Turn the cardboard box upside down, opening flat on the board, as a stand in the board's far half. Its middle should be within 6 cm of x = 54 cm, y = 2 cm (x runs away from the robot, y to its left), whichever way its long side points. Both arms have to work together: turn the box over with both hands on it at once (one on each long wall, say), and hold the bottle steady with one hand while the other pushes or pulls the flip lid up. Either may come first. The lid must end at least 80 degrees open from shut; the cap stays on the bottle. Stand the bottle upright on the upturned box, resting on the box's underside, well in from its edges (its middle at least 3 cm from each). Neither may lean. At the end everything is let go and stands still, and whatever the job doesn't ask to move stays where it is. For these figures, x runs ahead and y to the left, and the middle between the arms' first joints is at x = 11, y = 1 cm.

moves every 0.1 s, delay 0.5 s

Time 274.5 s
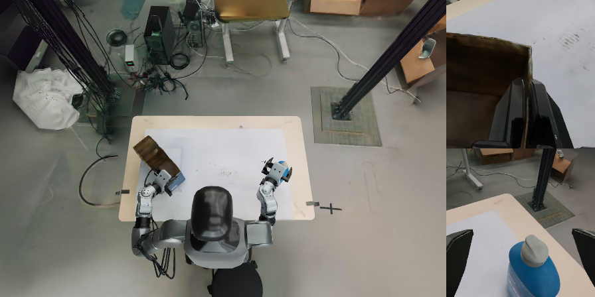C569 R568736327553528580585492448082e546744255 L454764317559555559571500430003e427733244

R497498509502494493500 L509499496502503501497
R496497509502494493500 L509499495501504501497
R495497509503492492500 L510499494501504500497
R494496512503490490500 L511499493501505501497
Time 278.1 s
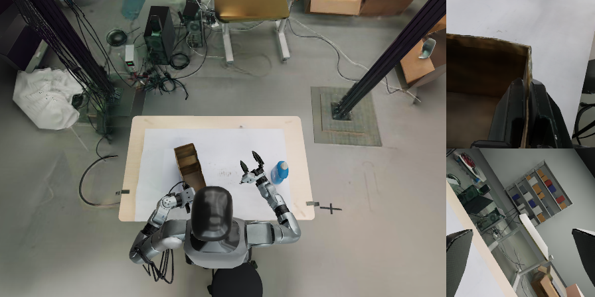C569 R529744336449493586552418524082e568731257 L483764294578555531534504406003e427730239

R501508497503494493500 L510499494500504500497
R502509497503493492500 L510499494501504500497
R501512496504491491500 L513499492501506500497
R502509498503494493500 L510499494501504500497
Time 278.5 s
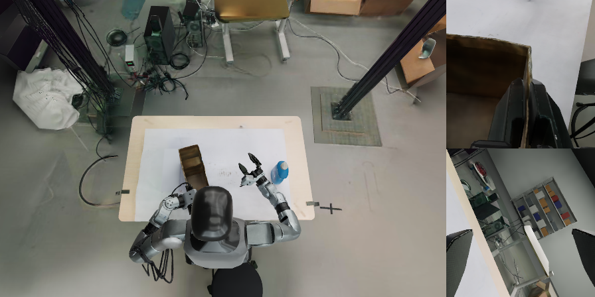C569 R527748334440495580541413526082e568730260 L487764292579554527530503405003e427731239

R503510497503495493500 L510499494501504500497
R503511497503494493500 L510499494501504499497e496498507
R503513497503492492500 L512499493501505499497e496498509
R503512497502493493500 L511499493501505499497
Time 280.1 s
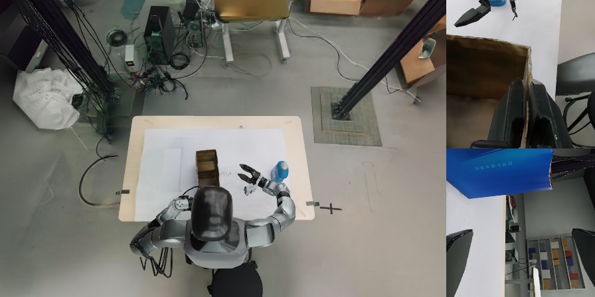C569 R522766326416511553503403524082e563729273 L497764285583555513514502401003e426733246

R501504504 L506499497e498498507
R500503505 L506500497500502499497
R500503505 L506500497
R500502505 L505500496500502499497
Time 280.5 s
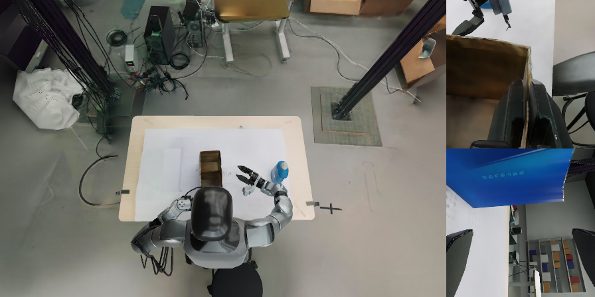C569 R521769326415511552501403524082e561731275 L500764283583555510510502401003e426733248

R501502504 L505500496
R500501505 L505500497
R500502505 L505500497500502500497
R500502505 L504499498
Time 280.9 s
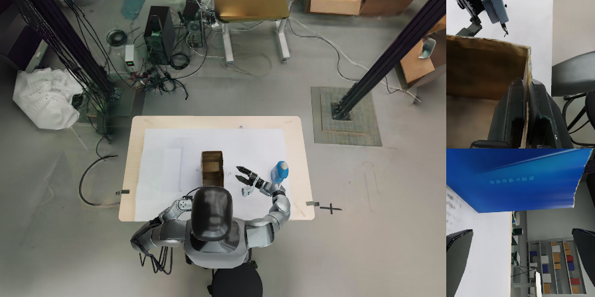C569 R519771326415512551501403523082e559731276 L501764283583555509508504400003e426733249

R500502504 L504499497
R500502504 L504500497500502499497
R500501505 L505500497
R500502505 L505499497
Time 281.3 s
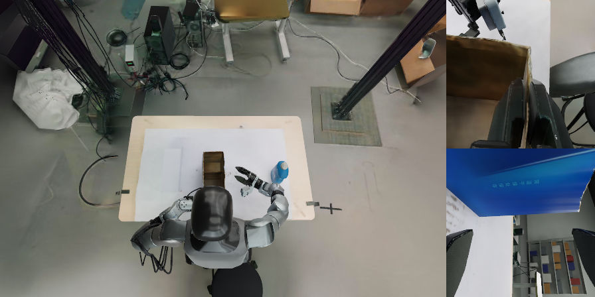C569 R519772326415512551501403523082e558732277 L502764282584554507507503400003e426734250

R501502504 L505500497
R500503504 L505500497500502500497e498498507
R501501504 L504499497e498498507
R502500504 L502500498
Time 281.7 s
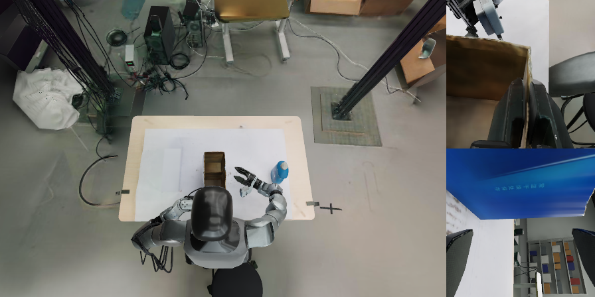C569 R518774326415512551501403523082e556733278 L502764282583555506506503400003e427734251

R503498504 L502500498
R503499504 L502500498
R503498504 L502500498
R503498504 L501500498
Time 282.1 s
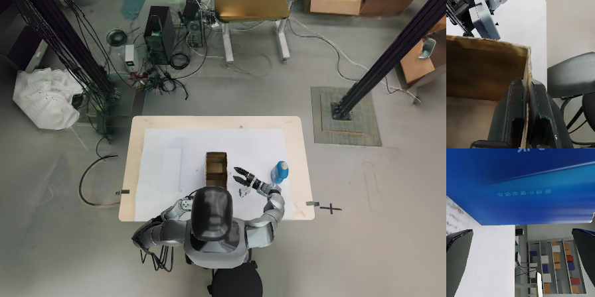C569 R517775326415512552501403523082e554733279 L503764281583555505503503400003e427734252

R502498503
R502499503
R502499502
hold
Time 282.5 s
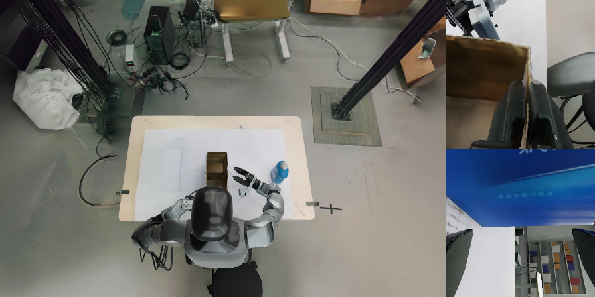C569 R517775326415512552501403523082e553733279 L503764281583555505503503400003e426734253

hold
hold
hold
hold
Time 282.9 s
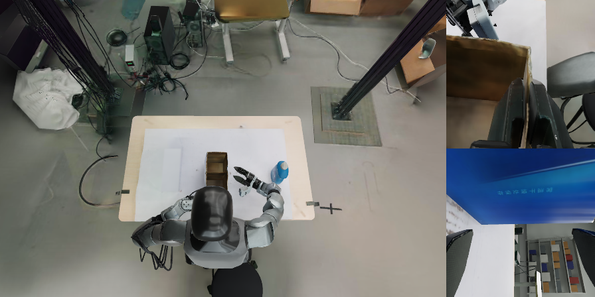C569 R517775326416512552500403523082e553733279 L503764281583555505503503400003e426734253

L500497500500500498519
L500494500500500497519
L498483501499500493514
L496472504499499489500
L493466507499499488500
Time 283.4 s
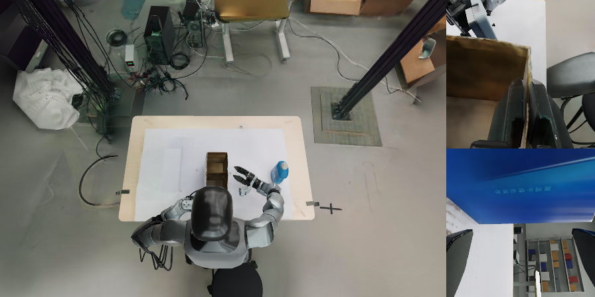C569 R517775327416511553501403522082e553733279 L504764281584555505503503400003e426734253

L491465510500499489500
L486468514501500492500
L483471516501500495500e488482504
L481473519502499496500e488479506
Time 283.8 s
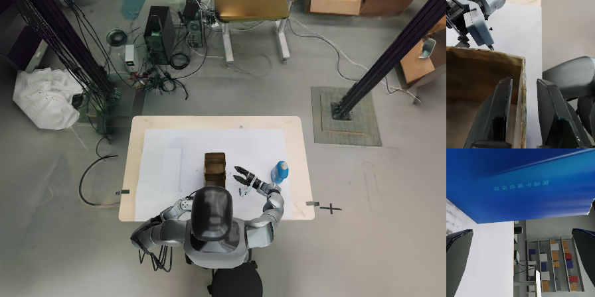C569 R517775327416511553501403522082e553733279 L503761279586551503503500400020e426733251

L481474519501499497500
L488481514502498497500
L494489509
L498496505
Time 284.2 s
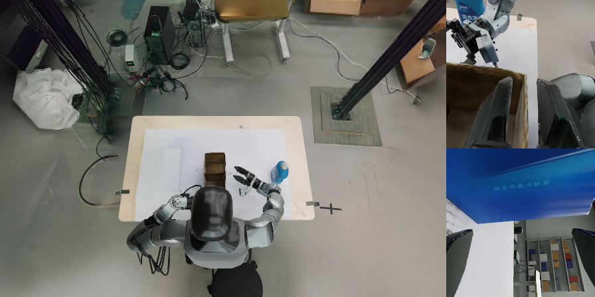C569 R517775327416511553501403522082e553733279 L500750281591541502503498400020e423729249

L498498504
L498498504
L498498504
L499499504
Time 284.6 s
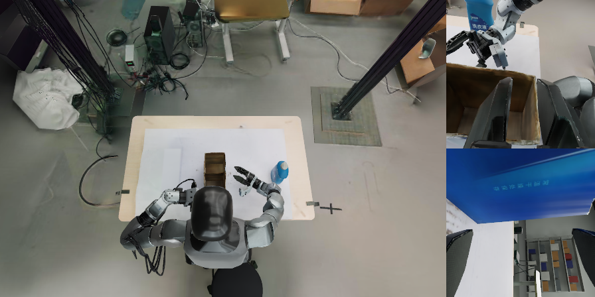C569 R517775327416511553501403522082e553733279 L495743285592538502503498400020e420723251

L499500502
hold
hold
hold
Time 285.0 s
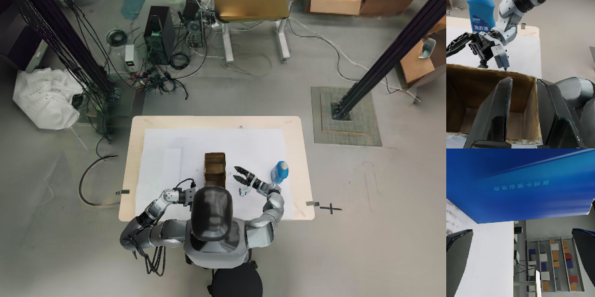C569 R517775327416511553501403522082e553733279 L495743286593538503503498400020e420723250

L500501503e500501501
L498503511503496500500e501502502
L495506523506492501500e501503503
L491509536510487502500e502505503
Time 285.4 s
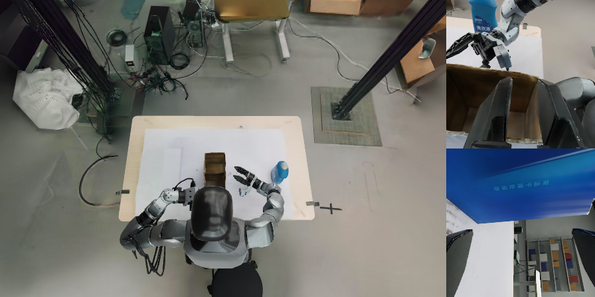C569 R517775327416511553501403522082e553733279 L494743286592538503504499400020e420723251

L487512547513483504500e503506505
L481515555516479505500e504508506
L476516561519477507500e504508507
L470517564522475508500e505509508
L466516564524476510500e506510510
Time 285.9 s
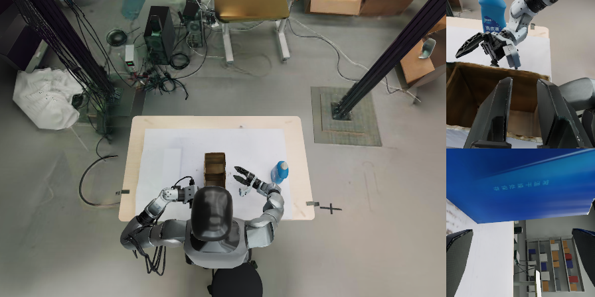C569 R517775327416511553501403522082e553733279 L493744292592538510510503401020e420724251

L464516561525477512500e507510511
L464515557526479514500e508510513
L467514549527482516500e508510514
L473513541528486517500e509510514
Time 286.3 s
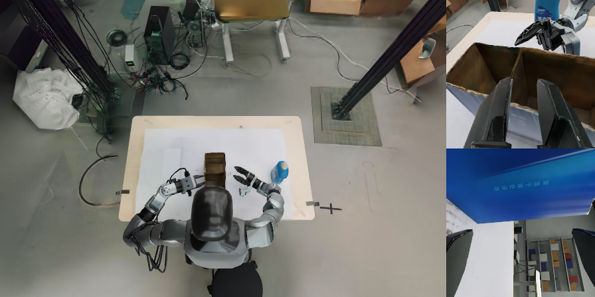C569 R517775327416511553501403522082e553733279 L486749312583539540533523409020e421726254

L480512532528491517500e510509516
L489512524527496517500e510508517
L499513515526501517500e510507517
L508515507524506517500e511507518
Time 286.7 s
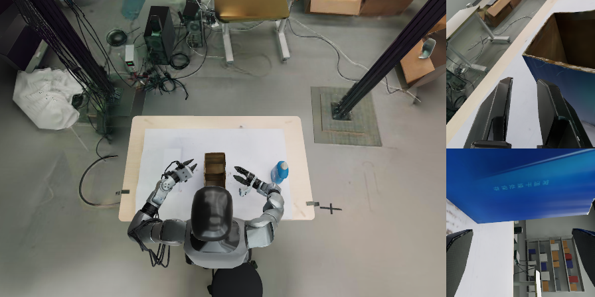C569 R517775327416511553501403522082e553733279 L473755335561533572550553432020e423730258

L515517499521511516500e512506518
L520520492518515514500e512505518
L523522485514518512500e512503518
L523524480511520511500e511502517
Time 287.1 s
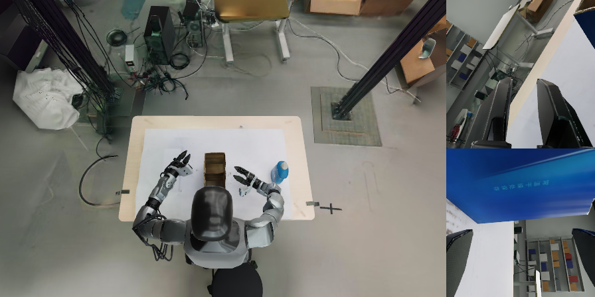C569 R517775327416511553501403522082e553733279 L464759348547518587543581460020e427733263

L522525477507521509500e511501516
L519524475504520507500e511501516
L515523474501519506500e510500514
L510521475499517506500e509499512
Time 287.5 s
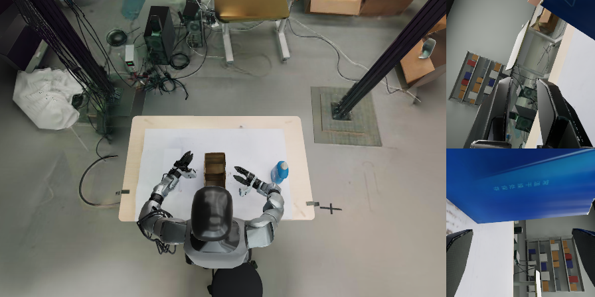C569 R517775327416511553501403522082e553733279 L468764349554506584524595478020e430735269

L508518478497515505500e509499512
L505514481497513504500e508499510
L503511485497511503500e507499509
L502508489497508502500e506499508
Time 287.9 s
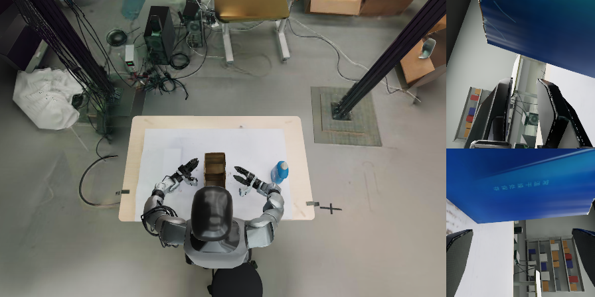C569 R517775327416511553501403522082e553733279 L475771342571506570509598483020e434736275

L501505493498505502500e503499505
L501502497499503501500e501499503
hold
hold
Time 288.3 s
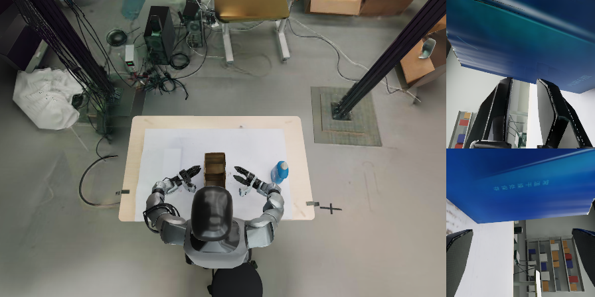C569 R517775327416511553501403522082e553733279 L478777334581511557501598479020e436735278

L502498501
L503498501
L502498501
hold
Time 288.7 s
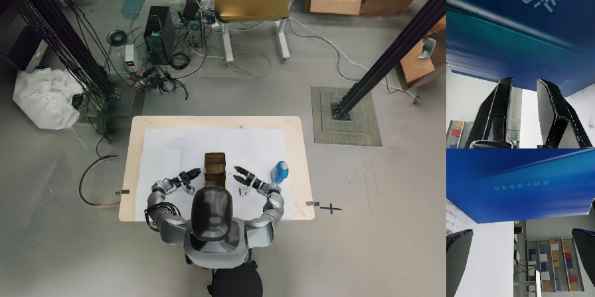C569 R517775327416511553501403522082e553733279 L478779331584514553499597476020e437735280

hold
hold
hold
R496500501 L503500500500499500479
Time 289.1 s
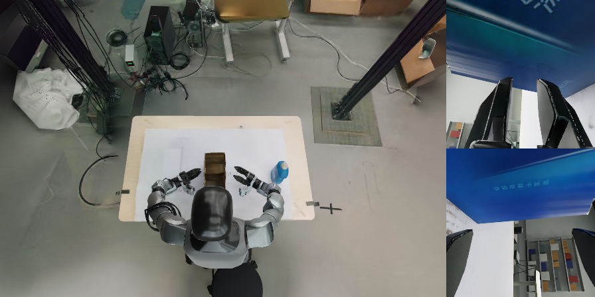C569 R517775327416511553501403522082e553733279 L478779331584514552499597476020e438735280

R491500502500499500500 L506500500501499500479
R488499503 L508498501501499499491
R487499503500498500500 L508498502
R486498504 L508499501
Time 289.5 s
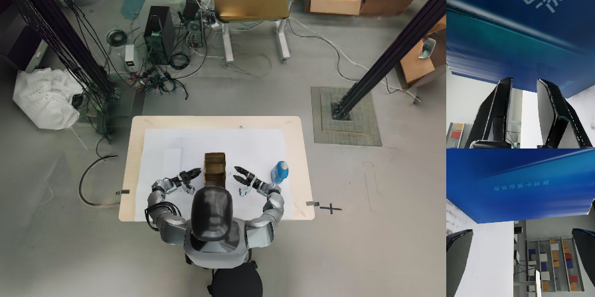C569 R517775327416511553501403522082e553733279 L479779332585514552498597476020e438735280

R486499503501498501500 L508499500
R490498503 L506498500
R491498502 L506498501
R491500500500498500500 L506499501
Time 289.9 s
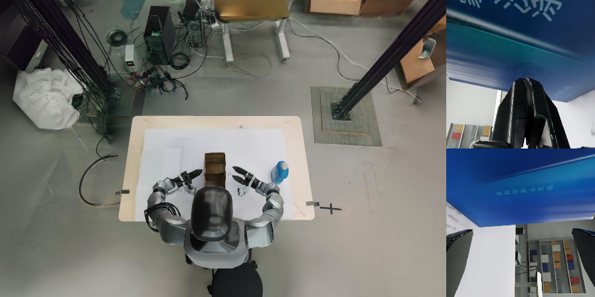C569 R515775327416512552500403523082e553734279 L480779331585514551497597477000e437736279

R489499501 L506499501
R491499502 L507499500
R491499501 L506499500
R491498501 L506499500
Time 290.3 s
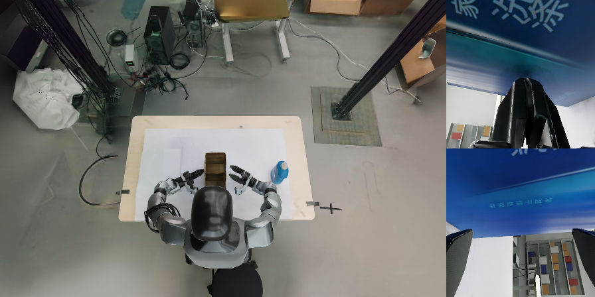C569 R512775328415511552501402522082e551734280 L483779331585514551498597477000e437736278

R492498501 L506499500
R491499500 L506499499
R489499499 L507498498
R488499498 L509498498
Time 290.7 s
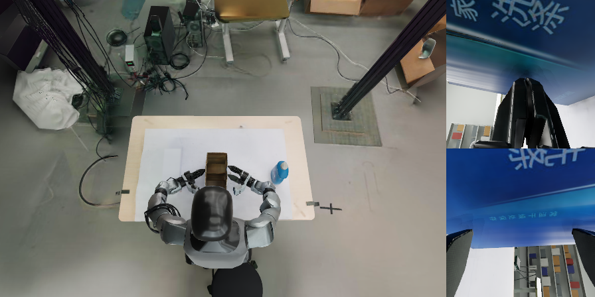C569 R509775328414512550500403522082e551734280 L484779332584514552497597477000e437736278

R487499498499497501500 L509498498
R486500497499496501500 L510498498
R486500496499496501500 L510498497
R485500495499496501500 L511498497
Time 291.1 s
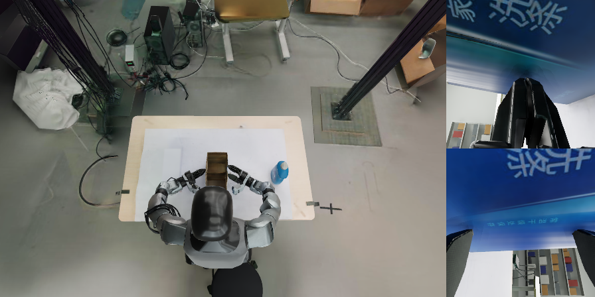C569 R509775329415511552500402522082e551734280 L484780332584515553497597478000e437737278

R483500495499496501500 L512498497
R482500494498496501500 L512498497
R481500494498495502500 L513498496499501498500
R479500493498495502500 L514497496499502497500
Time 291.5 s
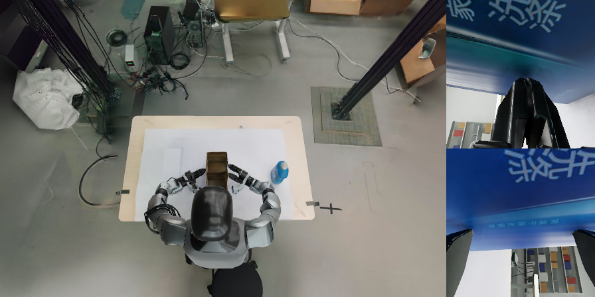C569 R509775330416511553500402521082e551735279 L485780333583515553496597478000e437737277

R479500493498494502500 L514497496499502497500
R479499492498494502500 L513497495498503497500
R479499491498493502500 L513497495499503497500
R479499492498494503500 L514497495499503496500
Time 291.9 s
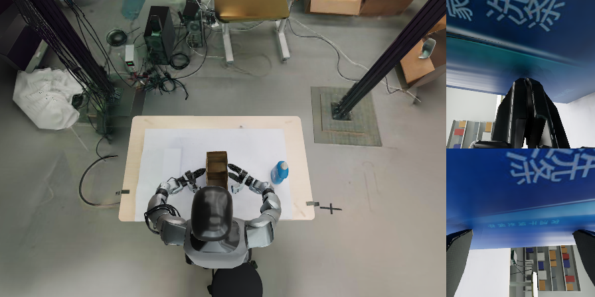C569 R509775330417512554499402520082e551735279 L484780333582516554496597478000e437737277

R479499491498494503500 L514497495499503496500
R480499491498494503500 L514497495499503496500
R479499491498493503500 L513497494499503497500
R479499490498493503500 L514497494499503497500
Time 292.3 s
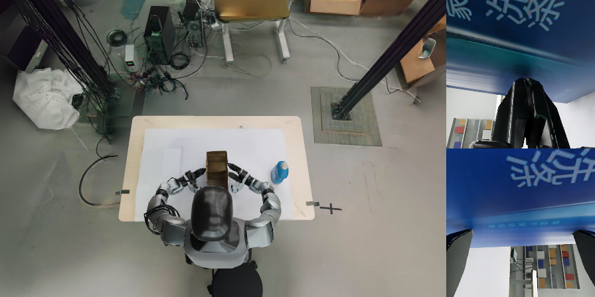C569 R509775331418512555499402520082e551735279 L484780333582516555496597478000e437737276

R480500490498493503500 L514497494499504497500
R479499490498493503500 L513497494499504496500
R480490493490493503500 L513488497490504496500
R480480496481493503500 L513478500482503497500
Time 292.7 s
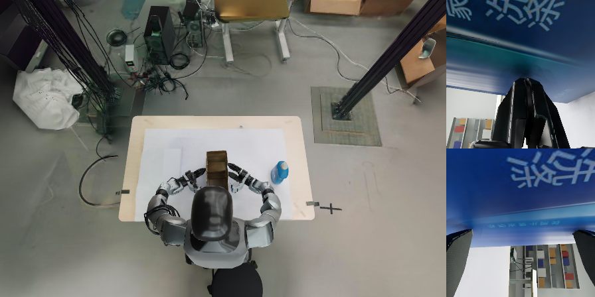C569 R509775331418512556499402520082e551735279 L484780333582516556496597478000e437737276

R479471496476494505500 L515468501477503495500
R482465497476496507500 L515460501477502492500
R483461497477495509500 L516457501478504490500
R484462496478494509500 L516458499478504490500
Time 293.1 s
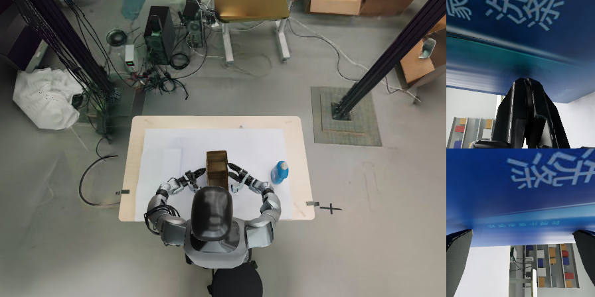C569 R509775331418513555499402521082e552735278 L484780333581517556496597477000e436737276

R485463494478493510500 L516460497478506490500
R486463494479493511500 L515461496478506490500
R487465492479493511500 L515463494478507489500
R488466490479493511500 L514464491478507488500
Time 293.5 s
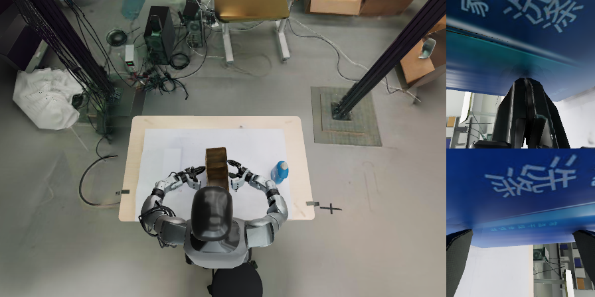C569 R508770332418530549496412548082e558733275 L484776333580534549494587450000e431733274

R489467489479493512500 L513466490478506488500
R489468488480493513500 L512468489479506488500
R490470488480494513500 L512470489479506488500
R491471488481494513500 L512471489479506488500
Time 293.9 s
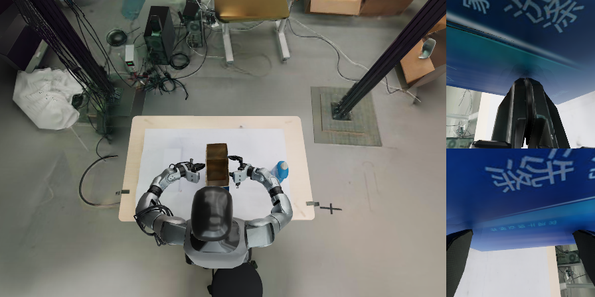C569 R509761332416539537499430571082e562730275 L485767332583543536496569428000e428729275

R491472489481495514500 L511473489479506488500
R491473490481495515500 L511475489479505487500
R492475490482496515500 L510477489479505486500
R492475491483496516500 L510478490479504486500
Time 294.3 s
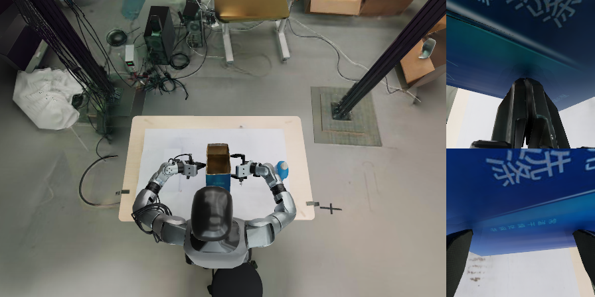C569 R510754329412541523502453588082e564726276 L486760328588544521498546411000e426725277

R492477492483497517500 L510479490479504486500
R493478492483498517500 L509482490479503486500
R493480493482499517500 L509483491480502485500
R492481493482499517500 L509484491480501485500
